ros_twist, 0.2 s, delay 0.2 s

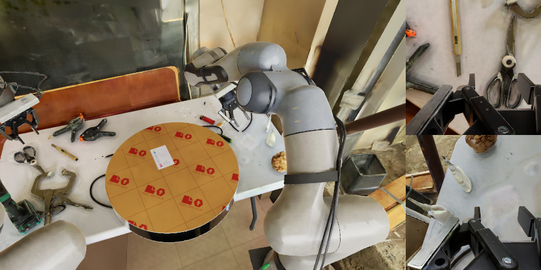R 575 -319 86, -59 -45 -67, -33 89 -31, 52. L 596 533 120, -10 -10 -99, -73 68 1, 57. Camera -187 -10 865, 67 -12 -73, -17 -99 0

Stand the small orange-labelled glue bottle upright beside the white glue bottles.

right_twist: {linear: {x: 0.009, y: 0.051, z: 0.003}, angular: {x: 0.08, y: -0.38, z: -0.57}}
right_gripper: {position: 0.052}
left_twist: {linear: {x: 0.000, y: 0.000, z: 0.000}, angular: {x: 0.00, y: 0.00, z: 0.00}}
left_gripper: {position: 0.056}
